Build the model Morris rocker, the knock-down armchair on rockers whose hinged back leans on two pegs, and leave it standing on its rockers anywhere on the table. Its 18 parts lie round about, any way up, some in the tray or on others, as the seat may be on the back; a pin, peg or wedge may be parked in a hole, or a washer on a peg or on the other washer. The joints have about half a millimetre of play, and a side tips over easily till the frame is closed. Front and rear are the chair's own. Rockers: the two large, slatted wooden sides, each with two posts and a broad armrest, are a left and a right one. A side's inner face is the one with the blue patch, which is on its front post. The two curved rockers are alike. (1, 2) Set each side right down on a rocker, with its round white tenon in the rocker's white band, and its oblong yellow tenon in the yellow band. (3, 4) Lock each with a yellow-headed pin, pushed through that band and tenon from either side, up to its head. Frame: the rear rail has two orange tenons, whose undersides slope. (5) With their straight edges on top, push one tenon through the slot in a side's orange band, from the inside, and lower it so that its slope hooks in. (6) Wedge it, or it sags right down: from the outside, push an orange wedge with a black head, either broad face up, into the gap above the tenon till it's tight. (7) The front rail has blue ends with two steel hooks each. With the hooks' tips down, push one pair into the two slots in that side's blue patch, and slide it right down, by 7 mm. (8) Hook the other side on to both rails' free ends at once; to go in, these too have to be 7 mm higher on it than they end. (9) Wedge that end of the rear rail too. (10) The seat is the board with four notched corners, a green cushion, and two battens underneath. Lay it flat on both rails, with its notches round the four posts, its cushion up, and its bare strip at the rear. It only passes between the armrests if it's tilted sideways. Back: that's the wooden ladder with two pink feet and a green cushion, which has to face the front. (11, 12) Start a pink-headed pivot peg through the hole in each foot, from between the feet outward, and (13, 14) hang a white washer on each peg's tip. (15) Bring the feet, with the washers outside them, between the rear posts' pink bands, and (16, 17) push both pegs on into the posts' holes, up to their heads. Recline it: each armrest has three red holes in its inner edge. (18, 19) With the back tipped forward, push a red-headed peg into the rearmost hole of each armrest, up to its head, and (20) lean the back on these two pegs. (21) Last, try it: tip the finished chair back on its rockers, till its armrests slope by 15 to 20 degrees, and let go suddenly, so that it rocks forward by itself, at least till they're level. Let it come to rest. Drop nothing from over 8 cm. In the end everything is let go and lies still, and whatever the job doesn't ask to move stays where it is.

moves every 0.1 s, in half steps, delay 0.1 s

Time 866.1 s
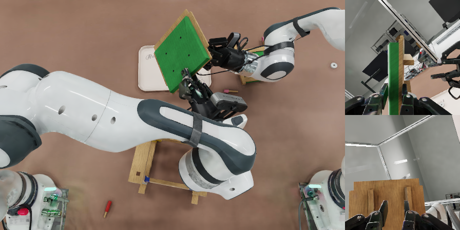C570 R513693378409458503459586470028e639627338 L507674342470507595565574516023e425616293

L470490424502518550490
L470486424502518550490
L469484422502518550490
L469484422502518550490
L467484422500516550490
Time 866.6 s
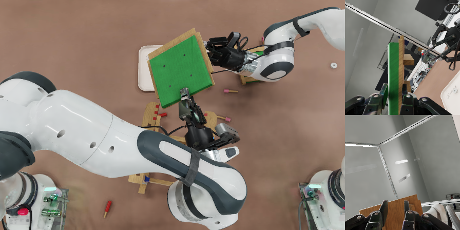C570 R513693379409458504459586471028e639627338 L505675328479498598539591510023e425614287

L467486422500516550490
L465486422500516550490
L465486422500516550490
L465486422500516550490
L463486422502516550490
